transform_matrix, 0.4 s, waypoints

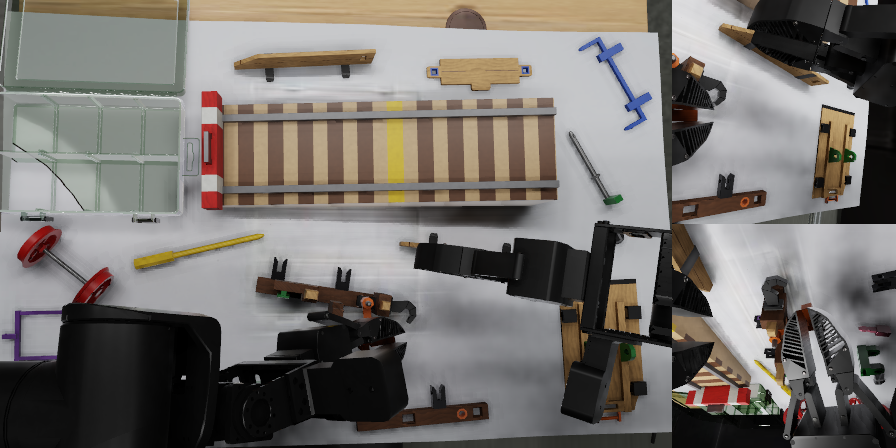R 299 -161 85, 13 76 -64, 11 63 77, 21. L 209 -121 56, 12 -71 -70, -99 -17 0, 10. Camera 295 -1 699, 7 -10 -99, -1 -100 9
right matrix: -0.985 0.108 0.134 0.299 0.172 0.630 0.757 -0.161 -0.003 0.769 -0.639 0.085; gripper: 0.021
left matrix: 0.115 -0.986 0.123 0.209 -0.687 -0.168 -0.707 -0.121 0.718 -0.003 -0.696 0.056; gripper: 0.010

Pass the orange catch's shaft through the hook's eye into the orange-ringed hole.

right matrix: -0.985 0.108 0.135 0.299 0.173 0.630 0.757 -0.161 -0.003 0.769 -0.639 0.085; gripper: 0.022
left matrix: 0.117 -0.986 0.121 0.209 -0.689 -0.169 -0.705 -0.121 0.716 -0.001 -0.699 0.051; gripper: 0.000
